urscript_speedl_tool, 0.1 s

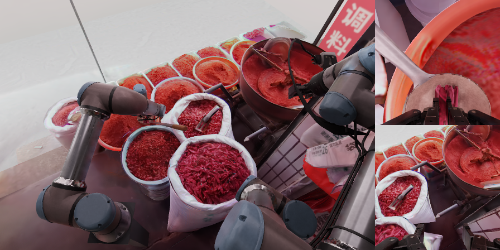R 426 577 516, -5 90 43, 100 4 3, 58. L -267 1255 878, 0 100 0, -98 0 -19, 12. Camera 1297, 2 84 55, 100 -3 0

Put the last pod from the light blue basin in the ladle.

speedl(in_tool([0.000, 0.000, 0.000, 0.00, 0.00, 0.00]), a=5) # right
rq_move(86) # right
speedl(in_tool([0.000, 0.000, 0.000, 0.00, 0.00, 0.00]), a=5) # left
rq_move(186) # left
